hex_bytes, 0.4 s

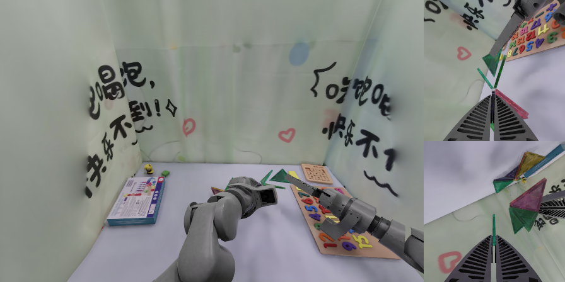R 290 437 482, -61 3 79, -68 -53 -51, 6. L 155 443 449, 46 48 75, 20 76 -62, 4. Base. Camera 584, 0 50 87, 100 0 0

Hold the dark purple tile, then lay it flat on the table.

8F06BA882993814B59FFF800800800800800800FFF800800800
